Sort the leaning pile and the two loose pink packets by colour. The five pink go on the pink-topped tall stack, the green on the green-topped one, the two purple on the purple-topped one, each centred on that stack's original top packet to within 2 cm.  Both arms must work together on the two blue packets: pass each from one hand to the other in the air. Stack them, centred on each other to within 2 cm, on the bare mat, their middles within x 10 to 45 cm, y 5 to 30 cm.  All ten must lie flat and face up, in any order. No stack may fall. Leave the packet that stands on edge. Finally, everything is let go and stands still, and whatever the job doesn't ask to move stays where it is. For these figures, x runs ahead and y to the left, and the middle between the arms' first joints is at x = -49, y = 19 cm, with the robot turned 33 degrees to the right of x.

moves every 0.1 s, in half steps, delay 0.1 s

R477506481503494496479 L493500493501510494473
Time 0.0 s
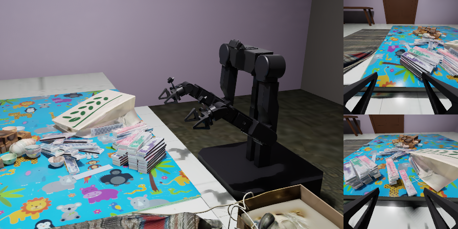C520 R478660754414537466464502593099e574684804 L514655647411531466464499593099e620684673

R455512461505486491479 L486506486500520486473
R451506464503488496488 L490498469493510489485
R443504467506490497500 L491504463494510487500
R444516459507484491500 L487512477500518482500
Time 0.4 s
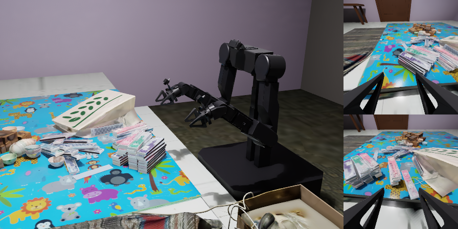C520 R472663749418542461457500590077e566683803 L512654648410538479477499597071e618681665

R436514454505484491500 L485508464496516482500
R432512458507486493500 L485502462496516484500
R438522453507484489500 L484510468498518480500
R438520455507484491500 L485512464498516480500
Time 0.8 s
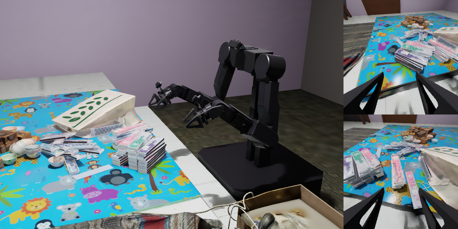C520 R462667739427549453447500584077e555680802 L509654644412548492492502600071e616677654

R437522460507484491500 L483508464496516482500
R439528459509484491500 L486512467498518482500
R441528463509486491500 L486512467498516482500
R461512477503492494500 L491514473496508486500
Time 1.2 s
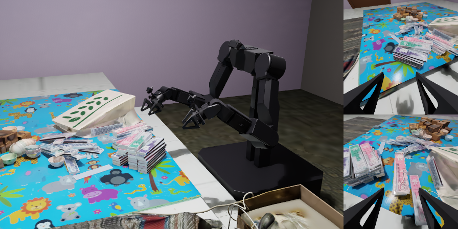C520 R453673732435556448437499578077e544676800 L506654639417556502505503600071e612671644

R470516486501496496500 L491514479499510488500
R474520485502494498500 L492514485500514486500
R474522485503494496500 L491510473496512484500e493456446
R474512489 L491508475497510488500e496456450
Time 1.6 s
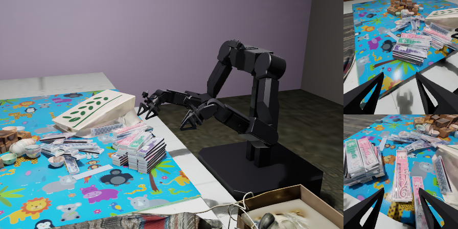C520 R449679729439559447434500576077e540674799 L504654638421560511514501599071e610666637

R477504491 L495514478497508488500
R481502492502498500500 L494514483501508488500
R483498492 L492512483499510488500
R481494492500498502500 L491510475497510488500e493456459
